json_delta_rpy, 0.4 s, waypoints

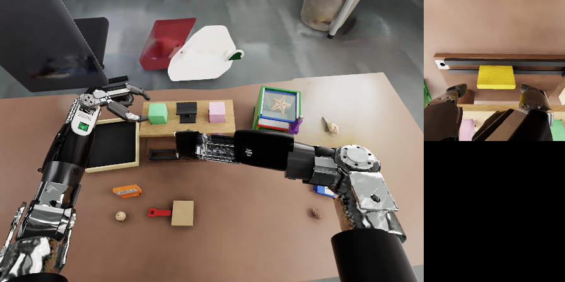R 412 -8 89, 42 -3 -91, 7 100 0, 80, tips 15 -3 150, 3 98 146, -6 34 79, -21 38 75, -39 42 75. L 536 126 149, -6 -76 -64, 100 -8 0, 62, tips -45 3 141, -34 86 137, -20 31 71, -5 35 68, 12 40 69. Camera 134 -23 667, 46 -6 -89, -12 -99 0

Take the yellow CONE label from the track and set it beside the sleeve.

{"right": {"position": {"x": 15.2, "y": 2.2, "z": -36.1}, "rotation": {"roll": -0.3, "pitch": 0.0, "yaw": 0.6}, "grip": 0.89, "thumb": {"thumb_x": 0.0, "thumb_y": 0.1, "thumb_z": 0.0}, "middle": {"middle_x": 0.0, "middle_y": 0.0, "middle_z": 0.1}}, "left": {"position": {"x": 0.1, "y": 0.0, "z": 0.0}, "rotation": {"roll": 0.0, "pitch": 0.1, "yaw": 0.0}, "grip": 0.70, "thumb": {"thumb_x": 0.0, "thumb_y": 0.6, "thumb_z": 0.0}, "index": {"index_x": 0.0, "index_y": -0.4, "index_z": 0.0}, "little": {"little_x": 0.0, "little_y": 0.0, "little_z": -0.1}}}
